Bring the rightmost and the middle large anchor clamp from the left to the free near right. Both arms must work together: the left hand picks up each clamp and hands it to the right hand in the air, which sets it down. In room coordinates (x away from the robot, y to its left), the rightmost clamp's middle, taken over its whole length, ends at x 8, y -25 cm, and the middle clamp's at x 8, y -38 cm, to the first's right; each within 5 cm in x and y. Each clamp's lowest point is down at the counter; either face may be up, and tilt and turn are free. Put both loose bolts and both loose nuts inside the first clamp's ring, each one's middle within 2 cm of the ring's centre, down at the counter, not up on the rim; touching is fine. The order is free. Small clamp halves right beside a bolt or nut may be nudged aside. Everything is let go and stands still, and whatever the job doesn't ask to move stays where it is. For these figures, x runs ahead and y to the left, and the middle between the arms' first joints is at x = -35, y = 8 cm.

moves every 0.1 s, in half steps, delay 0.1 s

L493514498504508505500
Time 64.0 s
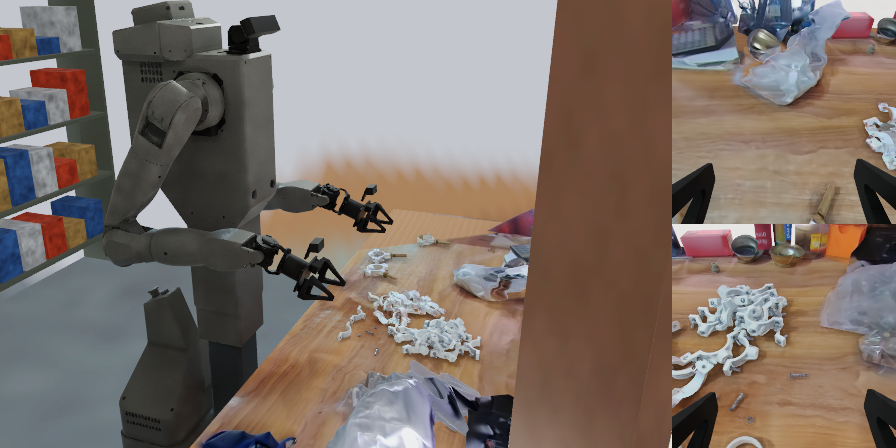C520 R498682630588538471468501405089e350669688 L539679742588535467465498406089e388669793

L485528493508514510500
L479540495512520515490
L477546496513524519490
L479544495515526518490
L482538498515526518500
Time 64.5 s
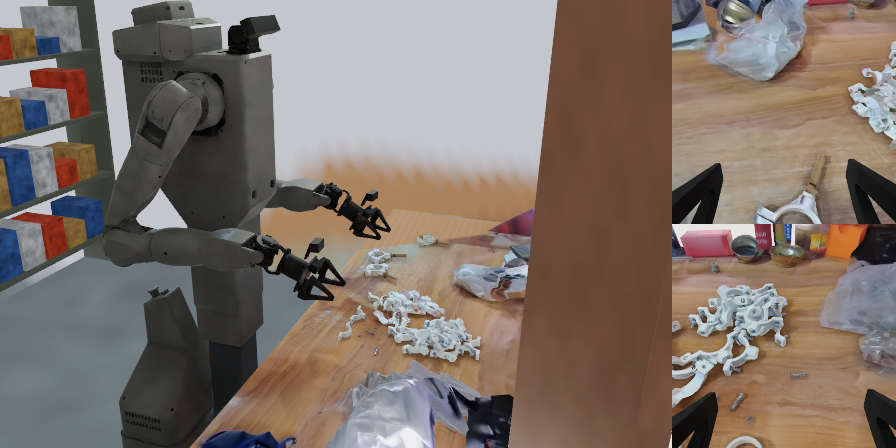C520 R498682630588538471468501405089e350669688 L535686740577546457451501413078e392668802

L486534497515528518493
L485532495515528518495
L488534496514526516493
L490530497513522512500
L490524497511516511500
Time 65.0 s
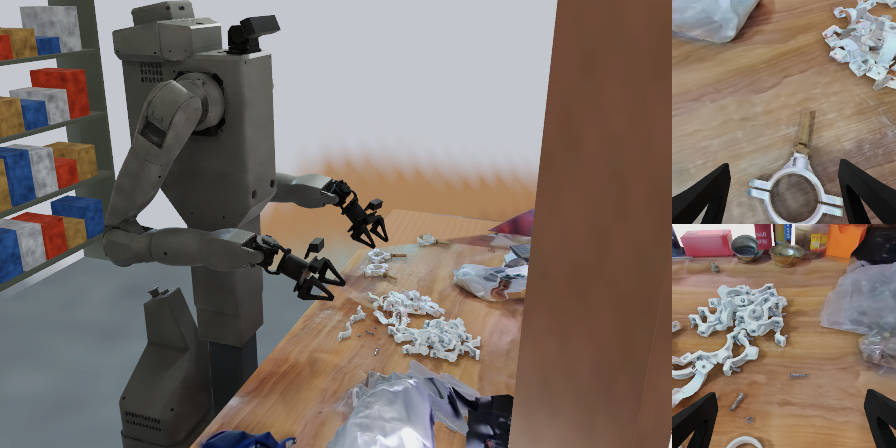C520 R498682630588538471468501405089e350669688 L532694740559562448433502426068e403667817

L490520497508514510495
L490518495505512509495
L490520497505512509500
L490520497507512508500e537488535
L490520497508512510500e542486538
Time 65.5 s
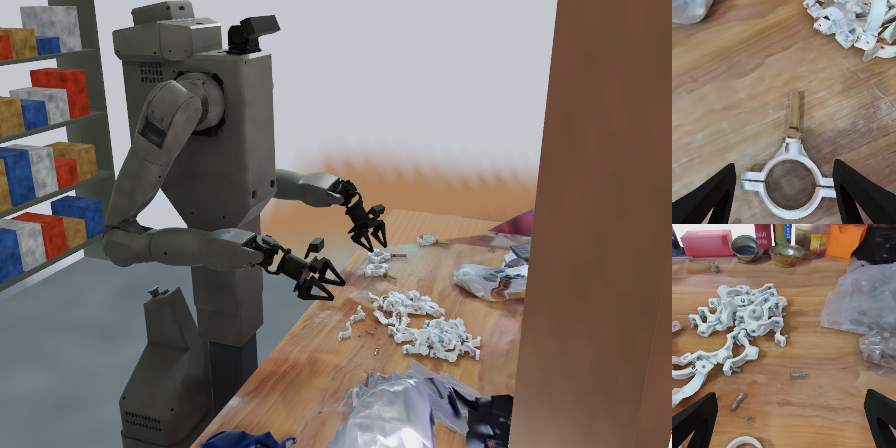C520 R498682630588538471468501405089e350669688 L531699740548569446425501434062e411665825

L493514498507510506500
L498508501
L496504500
L492506496
L492506496
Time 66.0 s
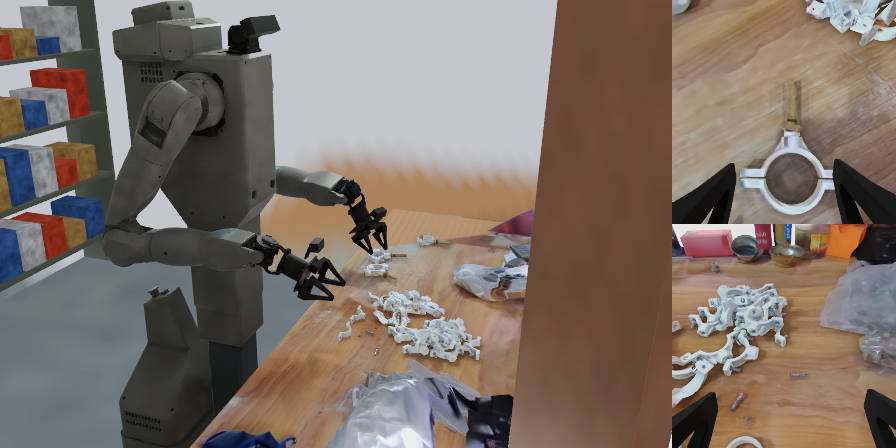C520 R498682630588538471468501405089e350669688 L531700740543573447421501438062e417663830

L492504496
L495504498
L497502497
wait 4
L510512486
L519524471
L532532454498500501490
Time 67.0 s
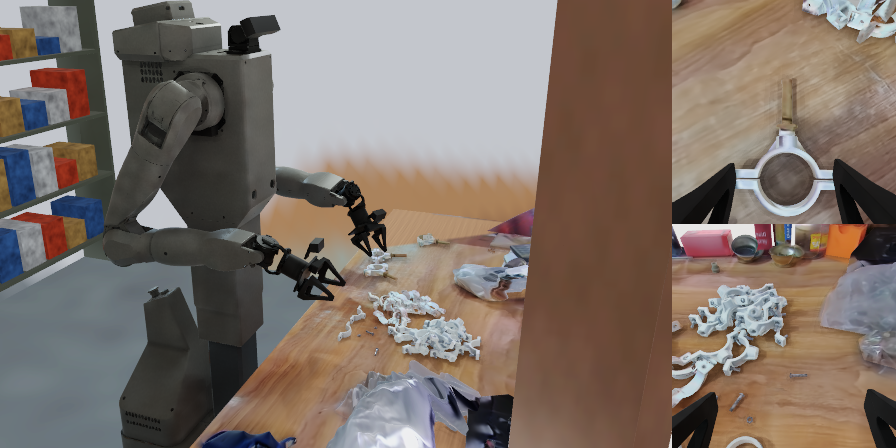C520 R498682630588538471468501405089e350669688 L530703738542574446421500439062e418664829

L543528450499500498490
L537518463499500498494
L529518470499500498491
L524522478499500498491
L518528480502500499495
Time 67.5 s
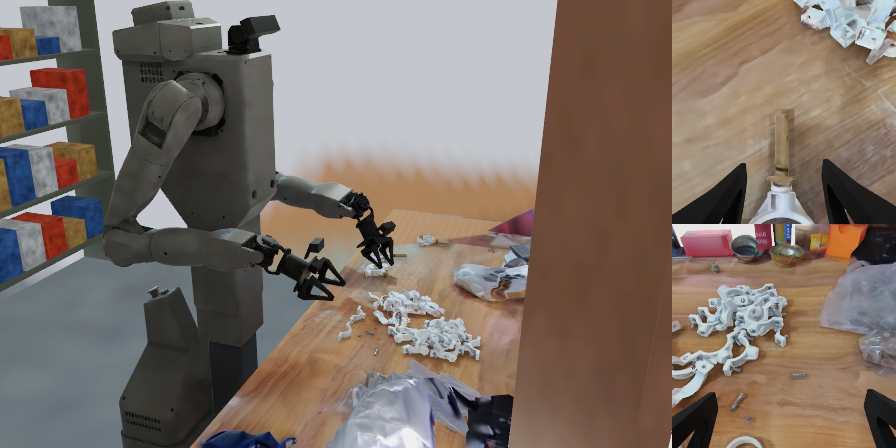C520 R498682630588538471468501405089e350669688 L537710729541573446421499439045e425669821

L515522482
L516514486
L515510490e518502497
L512510491e515500501
L510508492
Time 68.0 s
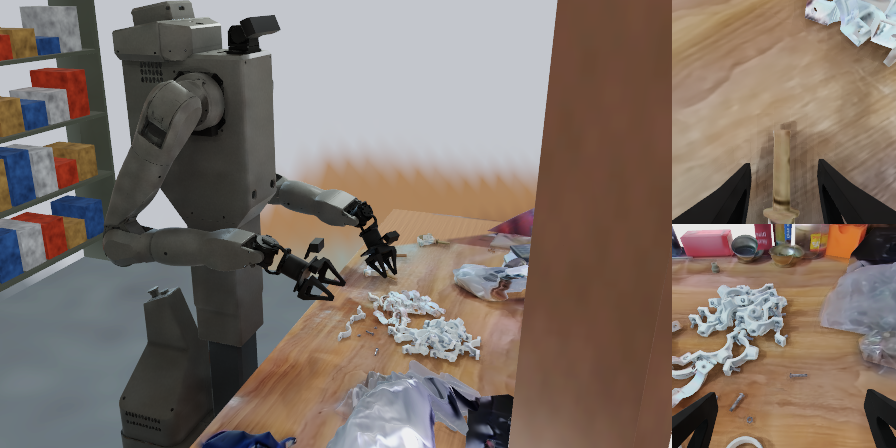C520 R498682630588538471468501405089e350669688 L539715725541574446421500439042e428671817

L512508493
L512508493
L511504494
L506500498499500498460
L504498500499500498460
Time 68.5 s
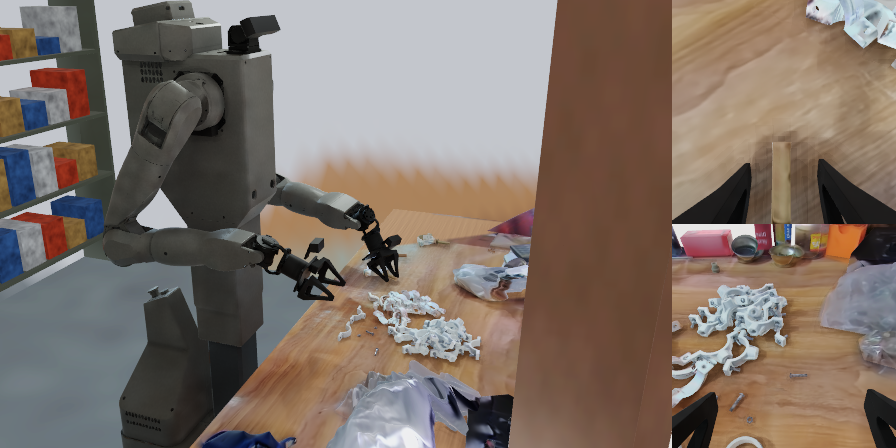C520 R498682630588538471468501405089e350669688 L541717724541574446421500439035e430671816

L502498499499500498471
L503500501500500500489
L503500501500500500489
L503500501500500500489
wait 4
R503498525501490497493 L499470496495498504490
R507496548502482495493 L497440493490496508490
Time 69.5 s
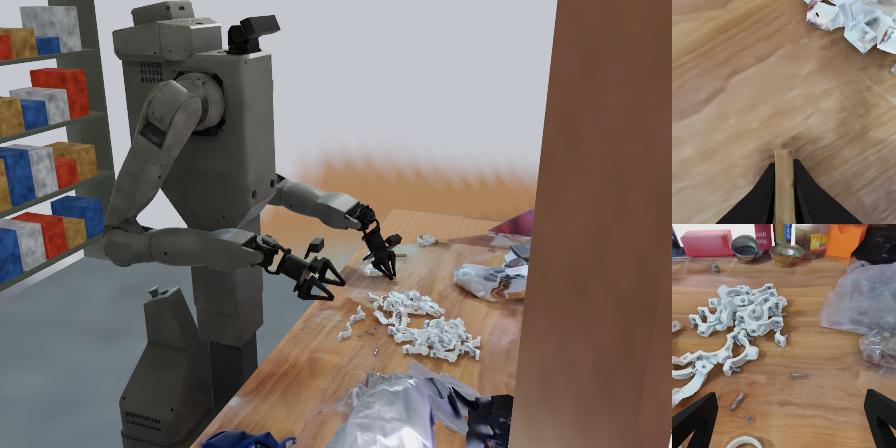C520 R498681630588538471469501405088e350669687 L541717724541573446421499439012e430671816

R507498547503482497500 L498440490489496506490
R505498547503480497492 L497438474482496509490
R506496557502474493491 L490438461476494515490
R507496553500476494495 L490446461478494515490
R503500548502476495493 L492446450477492513490
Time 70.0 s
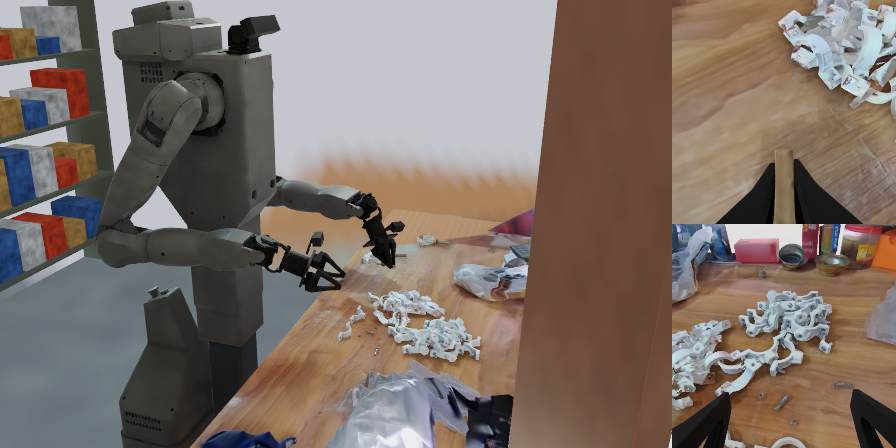C520 R501680643593534489487504401073e347668683 L540704720537570439425484436012e429673812

R505496547502474495493 L490452440476492515490e496516450
R505498543502476495500 L491456441477492513490e499512458
R506500545502474495495 L490456440474494516490
R505500549504468492494 L494458443471490519490
R508498550503462490492 L495458440467488521490
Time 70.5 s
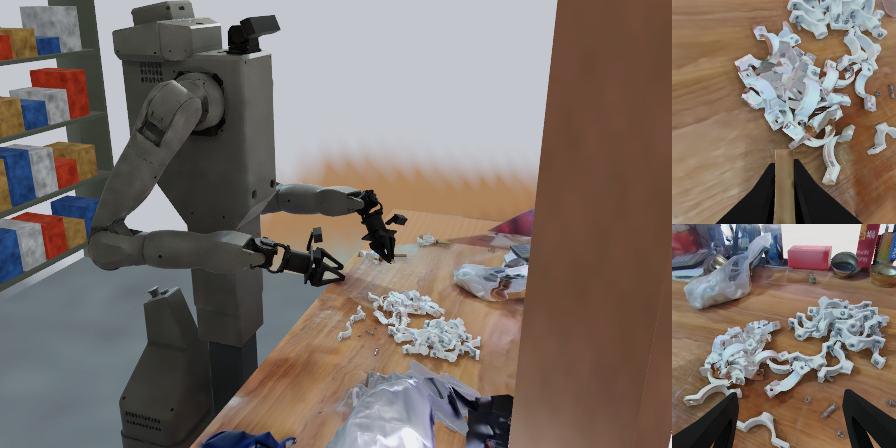C520 R502679655595529511509508401061e344667675 L538695708532562429433462436012e427676801

R507498542503464490495 L489462436465490521490e497506463
R507498536501464491494 L492470450468490523490e493506464
R505498537503464490500 L495472457468490523490
R505498530503464490495 L497472463468490523490
R505498526503464490500 L494472460466490523490e479504455
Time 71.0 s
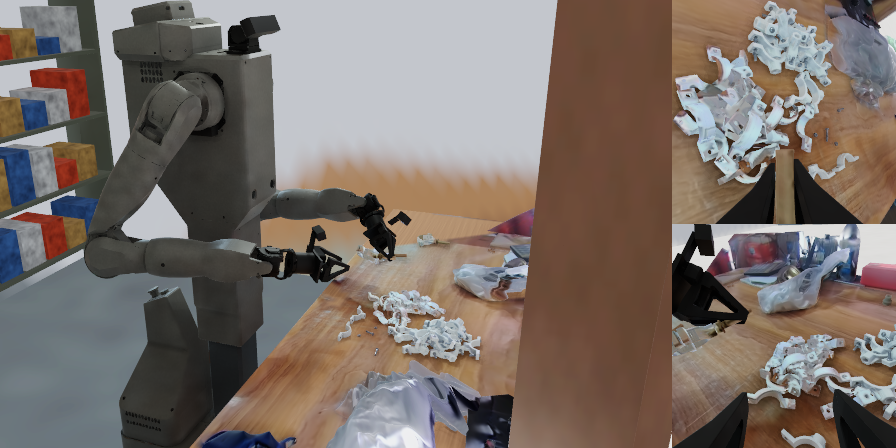C520 R503678667589520542541509409051e347668661 L537687696529546416449433446012e424678790

R507498525501464491495 L491478465466490523490e482502468
R506498523501464491500 L494480472468488523490
R506498521503464490495 L495482474468488523490
R507498519503464490500 L493482470466488523490e477498468
R508498521503464490500 L489480464466490523490e483498483
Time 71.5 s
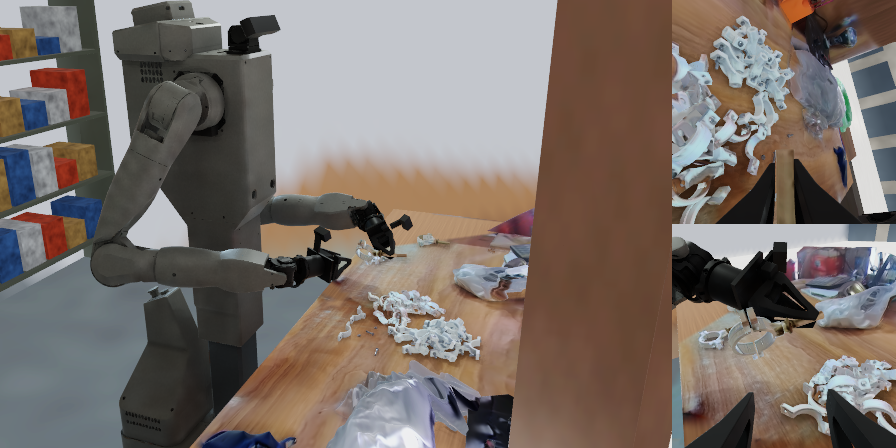C520 R503678674572511569569507428043e356669648 L536682689531527409470412464012e419678778

R508496521503466490500 L491482471468490523490
R509496518503468490495 L503486486473488521490
R507496514502472493495 L499484481473490519490e488498492
R506496511502478493500 L490482472476494515490e500500517
R503496503500488496500 L494494489490498508490
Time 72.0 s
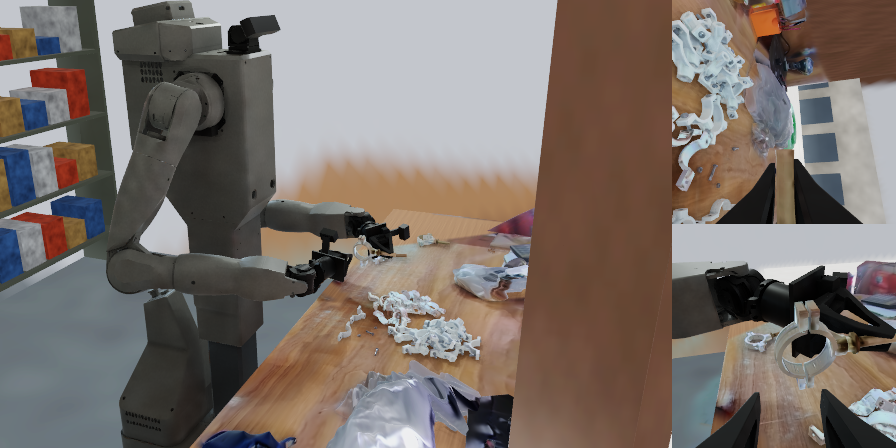C520 R503677680550504587587504450036e367670640 L534678682534508406490401488012e415678772

R504500505501488497500 L507500508494494507490
R500502513501482497500 L503490497486494509490e507502525
R501502515500480496500 L497486486481494511490e508502533
R507494508502482493500 L490492485485498510490
R505496502500490496500 L503498503493496505490
